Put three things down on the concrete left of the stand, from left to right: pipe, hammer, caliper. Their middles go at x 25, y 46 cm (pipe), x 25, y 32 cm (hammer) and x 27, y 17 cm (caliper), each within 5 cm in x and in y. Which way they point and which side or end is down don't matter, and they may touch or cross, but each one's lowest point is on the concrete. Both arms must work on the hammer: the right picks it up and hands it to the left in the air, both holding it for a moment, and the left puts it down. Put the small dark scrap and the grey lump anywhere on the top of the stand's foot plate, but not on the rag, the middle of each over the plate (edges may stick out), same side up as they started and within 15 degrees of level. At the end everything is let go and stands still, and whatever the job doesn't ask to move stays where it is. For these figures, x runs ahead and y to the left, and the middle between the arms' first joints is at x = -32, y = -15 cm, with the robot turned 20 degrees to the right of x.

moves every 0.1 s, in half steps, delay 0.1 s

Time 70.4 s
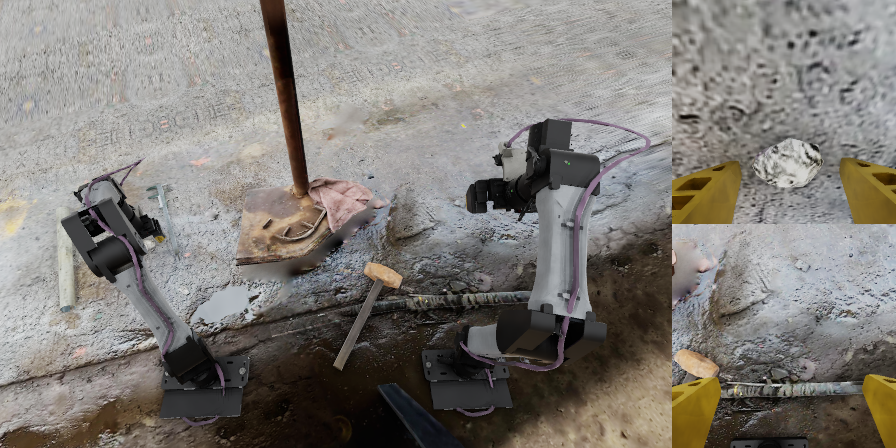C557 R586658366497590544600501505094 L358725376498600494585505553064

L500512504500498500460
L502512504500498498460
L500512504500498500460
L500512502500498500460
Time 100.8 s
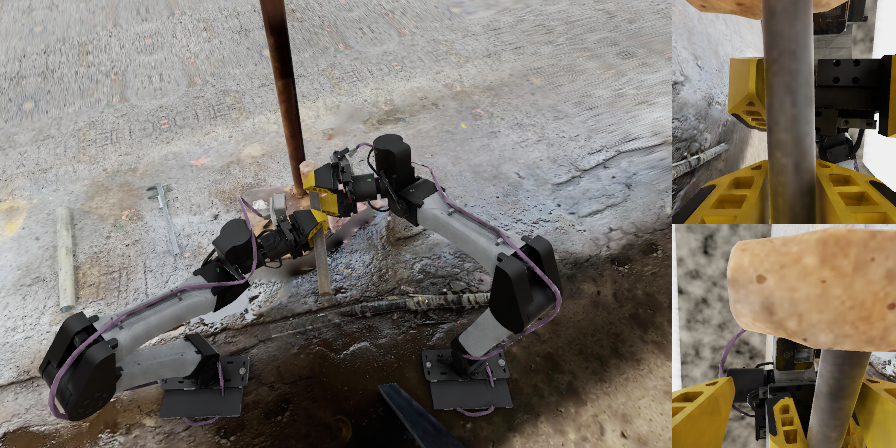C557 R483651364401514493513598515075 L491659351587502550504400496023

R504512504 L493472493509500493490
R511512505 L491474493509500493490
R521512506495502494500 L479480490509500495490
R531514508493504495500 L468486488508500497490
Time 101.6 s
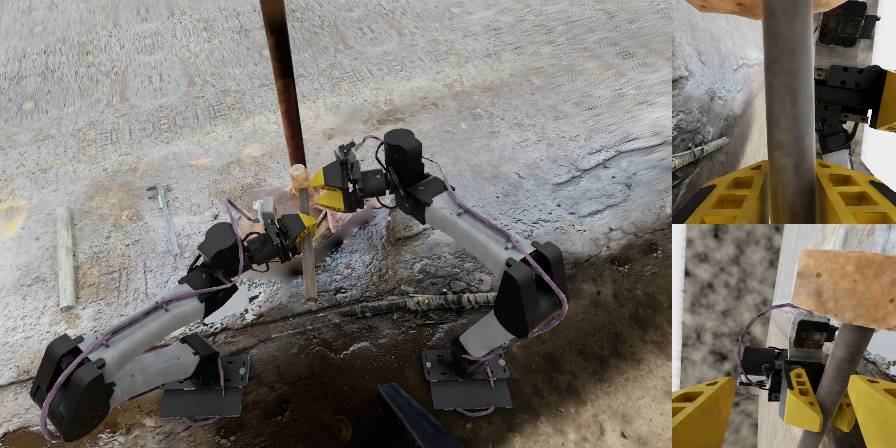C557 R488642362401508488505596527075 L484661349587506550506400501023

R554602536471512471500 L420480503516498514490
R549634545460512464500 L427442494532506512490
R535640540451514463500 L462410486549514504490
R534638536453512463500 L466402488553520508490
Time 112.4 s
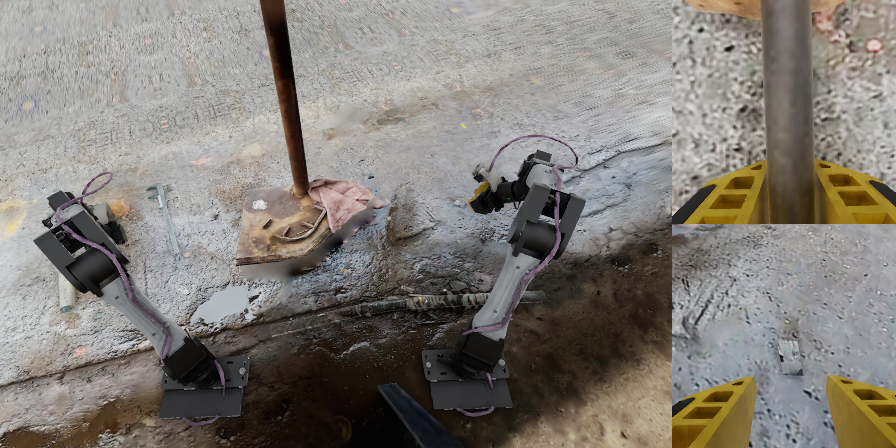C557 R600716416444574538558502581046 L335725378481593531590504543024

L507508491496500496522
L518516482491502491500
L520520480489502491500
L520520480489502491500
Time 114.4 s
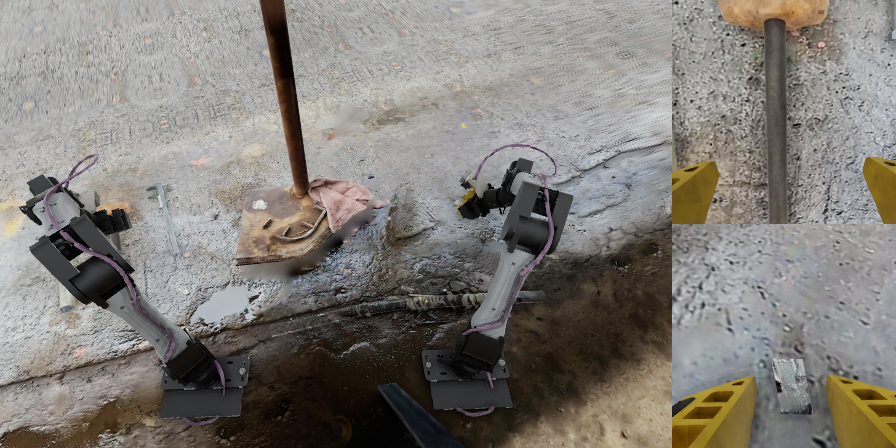C557 R595728419445574538558502581046 L341704372482594530590503544094

R491514505 L507484487
R491514505 L505490489
R492512503 L503496492
R494510501 L501500494
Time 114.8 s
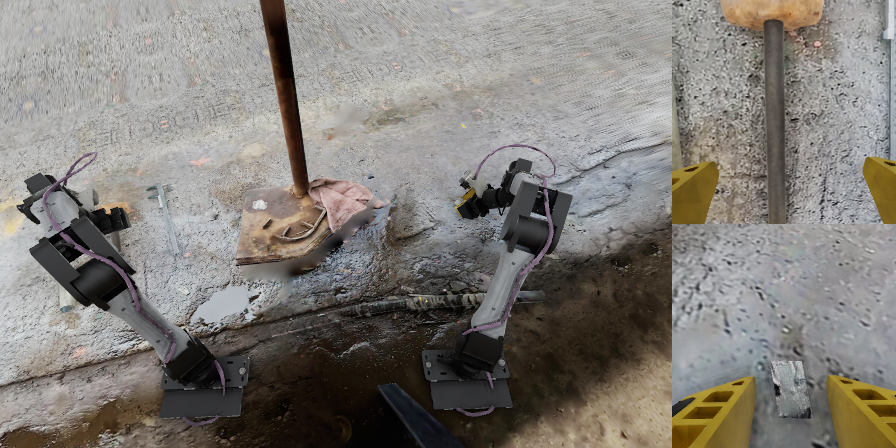C557 R595728420445574538558501581046 L342702371482594530590503544094

R496510498 L501502494
R496510496 L502502496
R498510496
R498510496
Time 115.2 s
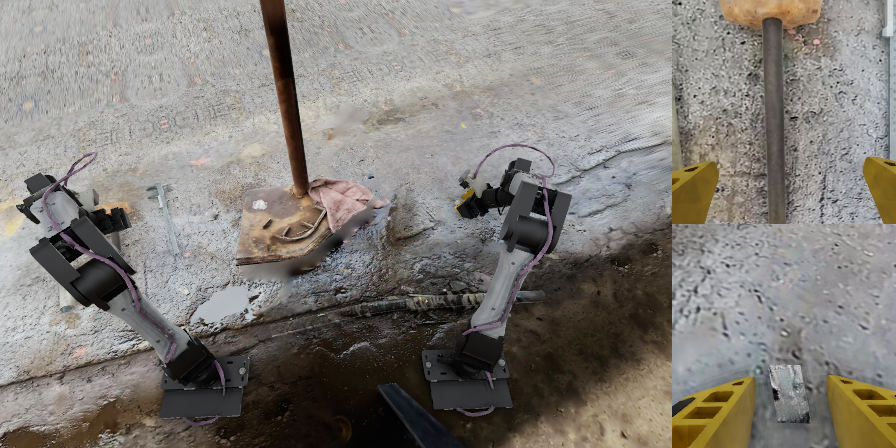C557 R594728420445574539559501581046 L342702371482594530590503544094

R498510496
R498508496
R498508496496500500460
R498508496496500500460
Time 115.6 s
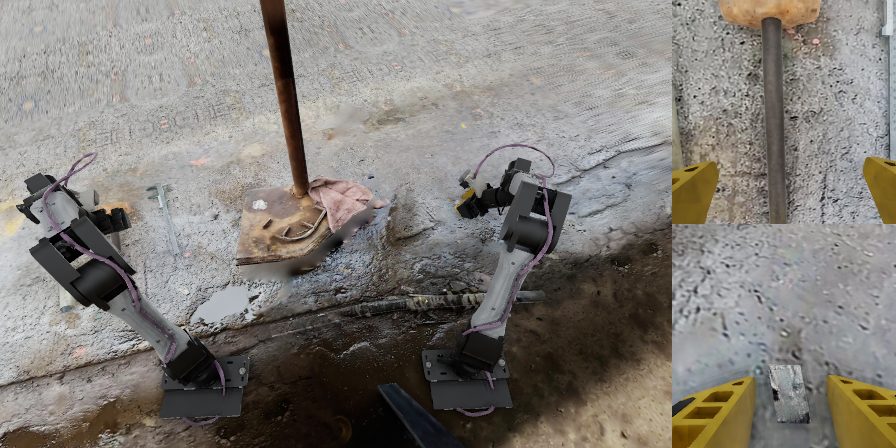C557 R594728420445574539559501581036 L342702371482594530590503543094

R500510496496500500474
R499508494496500500480
R499508494496500500480
R499508494496500500480
R499508494
R499508494
R499508494
R499508494
R499508494
R499508494
R499508494
R499508494
R499504490
R498500486
R497488476
R494476464
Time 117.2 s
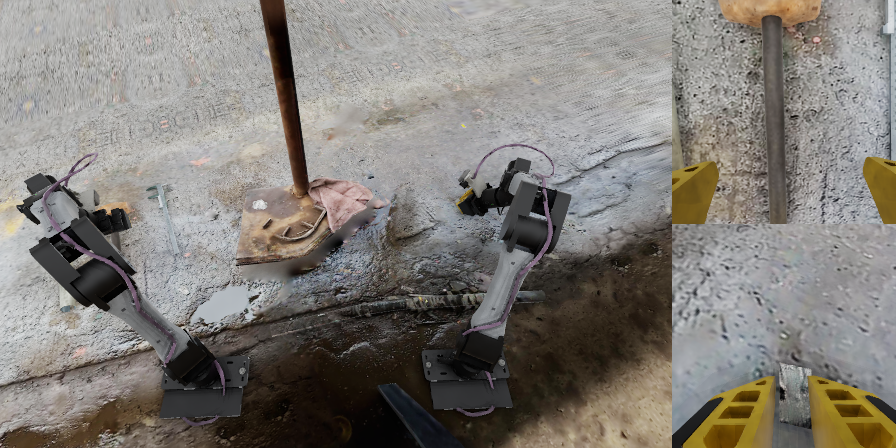C557 R594728421444573539559501581020 L342702370482594529590503543094

R489458453
R483442442
R474426445
R464412454502502498490
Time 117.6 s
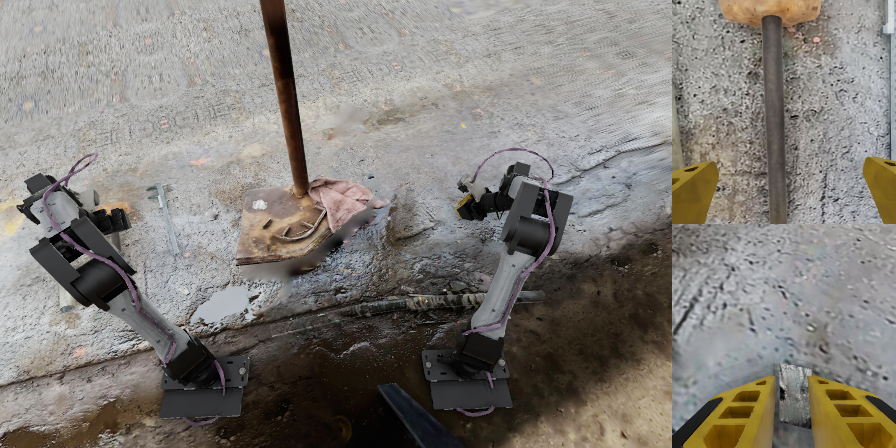C557 R592728414444574536559505581020 L342702370482594529590503543094

R449404474508504497490
R438400489511506495490
R432404500513508494490
R430410506516510496490
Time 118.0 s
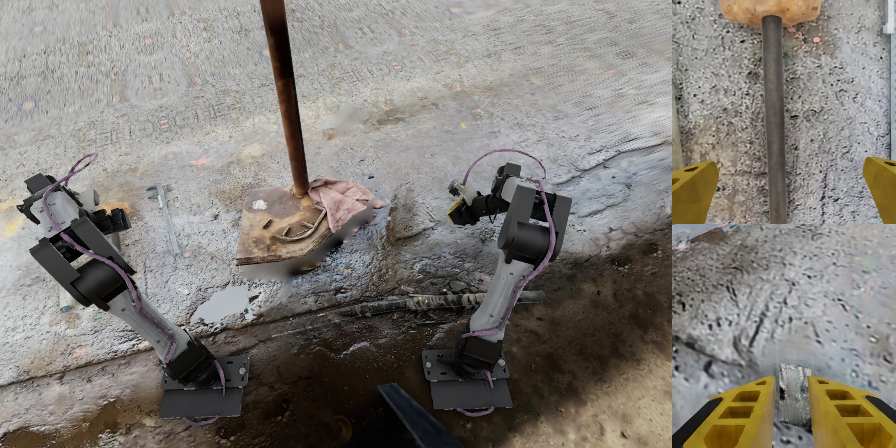C557 R581723407444577531558510581020 L342702370482594529590503543094

R431412510516512496490
R433414512516514496490
R433410514518514496490
R433410512518516498490
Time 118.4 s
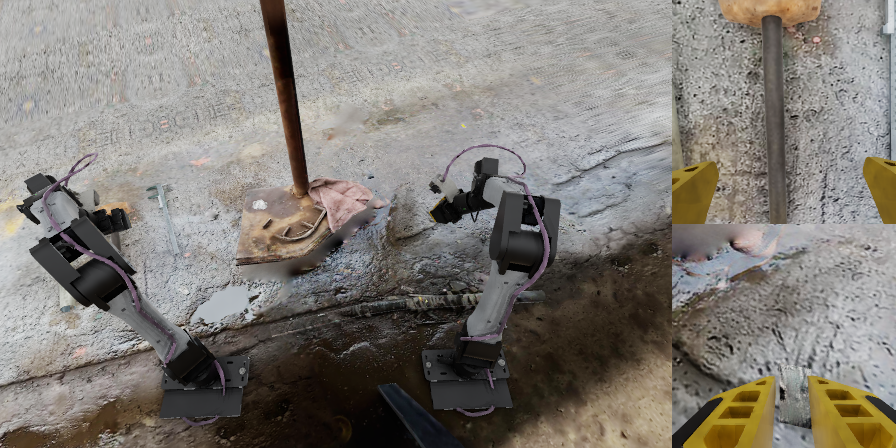C557 R567718404446579531560510579020 L342702370482594529590503543094

R433410512518516498490
R431410514518516500490
R431412514518516500490
R431412512518516500490
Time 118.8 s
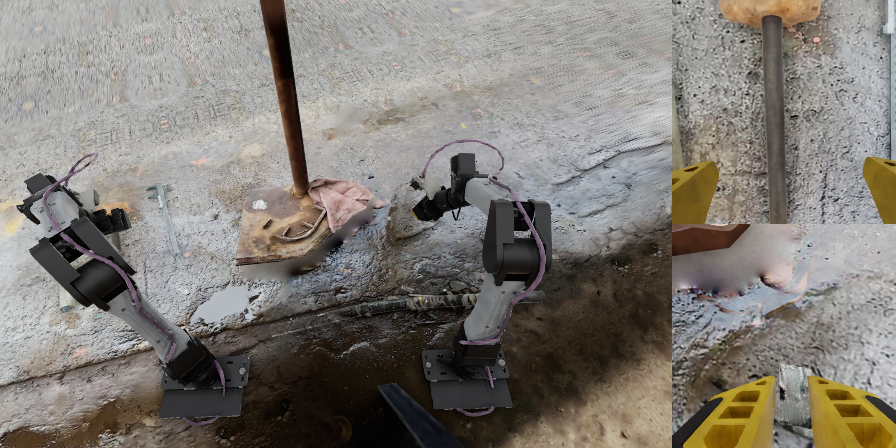C557 R554713403449580532563510577020 L342702370482594529590503543094

R431412512518516500490
R431410512518516502490
R431406514518516502490
R429400516521516504490
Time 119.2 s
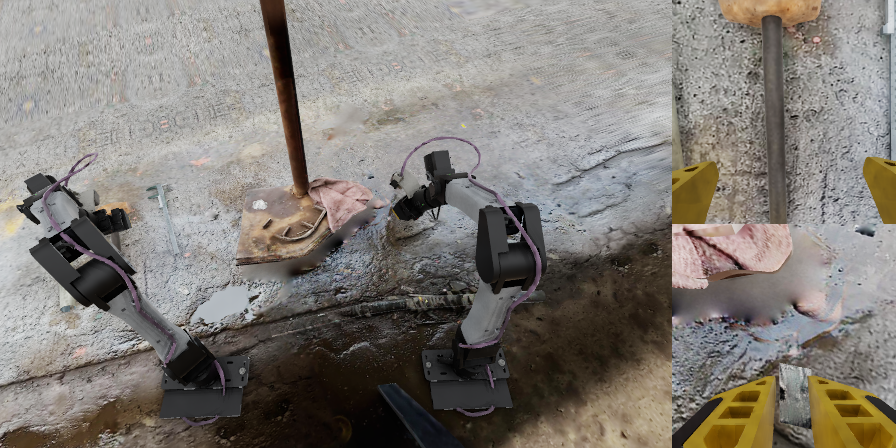C557 R541711400453582531566510575020 L342702370482594529590503543094

R428392520523516503490
R426386523523516505490
R426384521523516505490
R428388518521516508490
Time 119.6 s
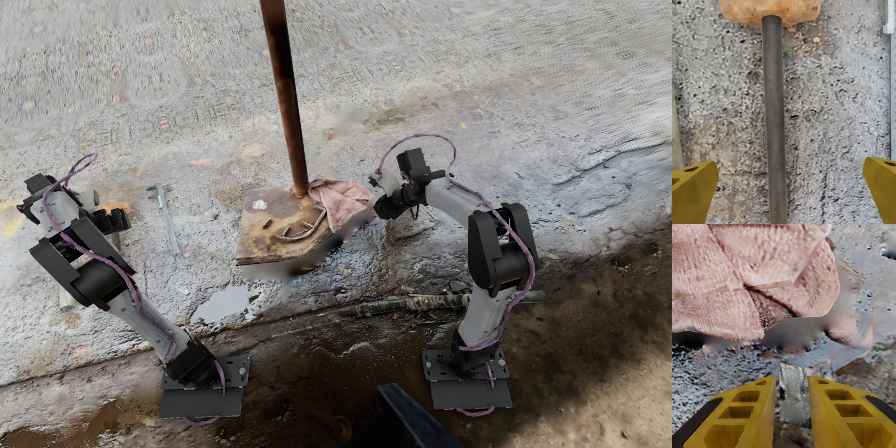C557 R527707399456584533568508572020 L342702370482594529590503543094

R429396514519518506490
R429404512515518506490
R427414510513516507490
R427424510511516505490
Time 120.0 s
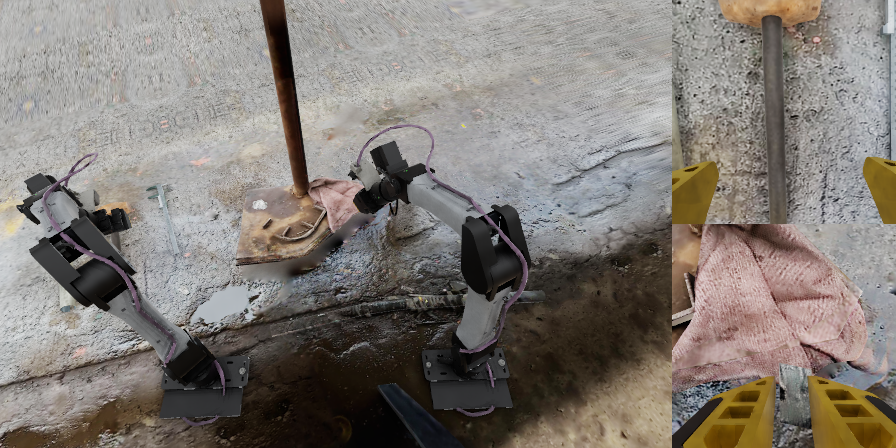C557 R513698399458582537571505570020 L342702370482594529590503543094

R428438508509516505490
R426442508509516505490
R426448508511516507490
R425452511511516507490
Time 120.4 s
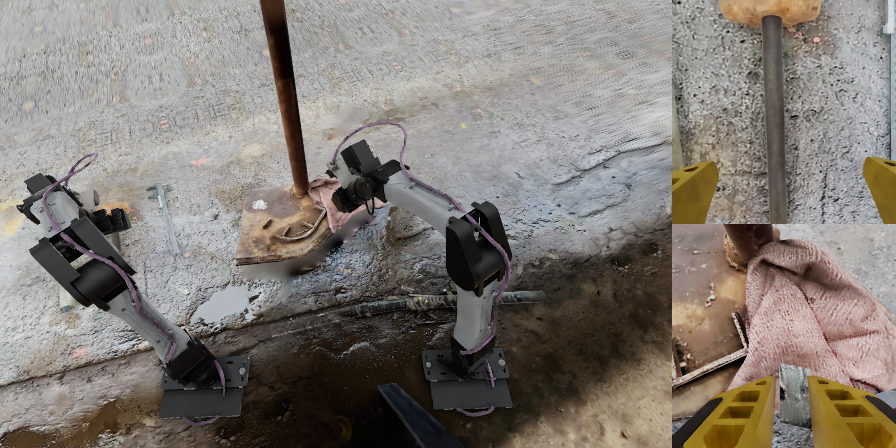C557 R500696397460584538574505567020 L342702370482594529590503543094

R423458511511516507490
R421458513511516507490
R421458511511516509490
R423458511511516509490
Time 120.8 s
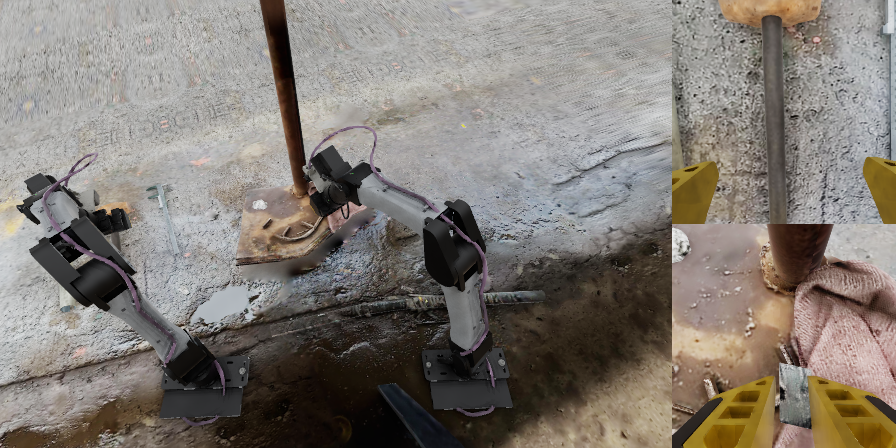C557 R486699395463585538576504565020 L342702370482594529590503543094

R425458511511516509490
R425458513511516509490
R433464516511514509490
R446468516509514509490
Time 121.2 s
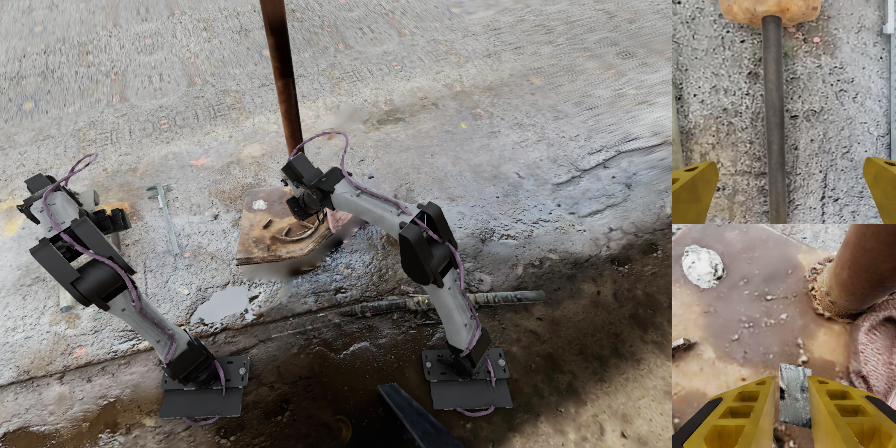C557 R472702394466585540579503562020 L342702370482594529590503543094

R470462520509512509490
R480466522509510509490
R485466526511508511490
R483464526511508511490
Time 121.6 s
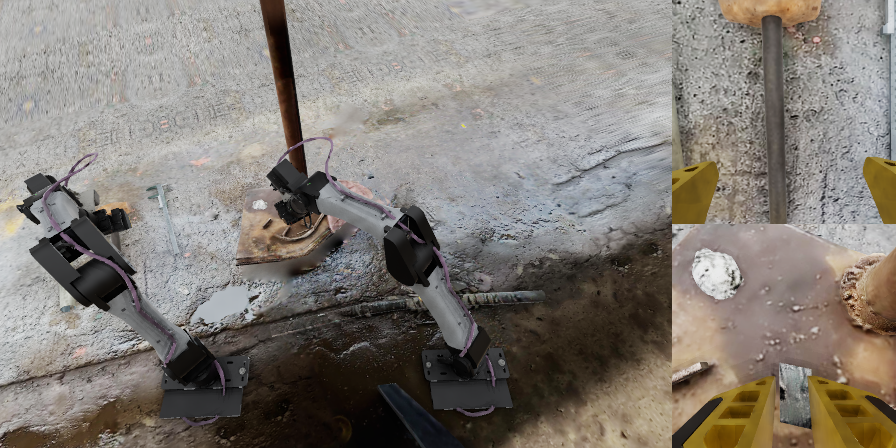C557 R466705393468586540581503559020 L342702370482594529590503543094

R483472526511506511490
R483478526511504511490
R487482524511502509490
R487486524509502509490
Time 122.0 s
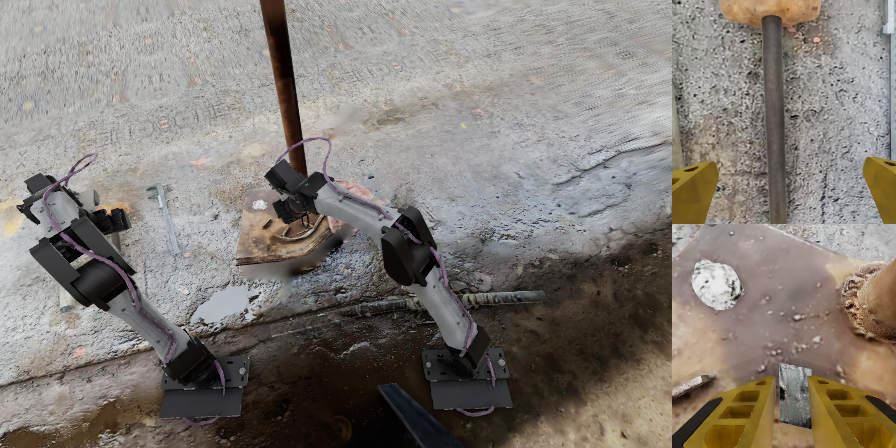C557 R465706395468585542582503558020 L342702370482594529590503543094

R489492523509502507490
R491496523507502505490
R492502521507502505490
R494500519506502503490
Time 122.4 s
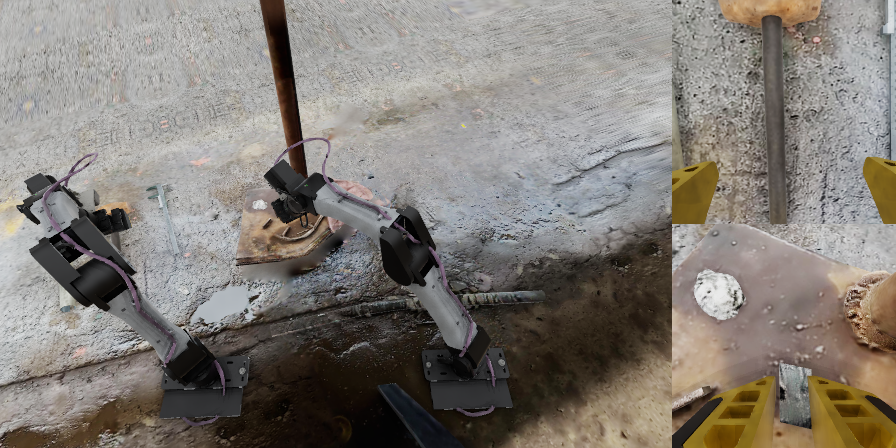C557 R463706396466583544582503557020 L342702370482594529590503543094

R498500516
R500500514
R501500512
R501498512
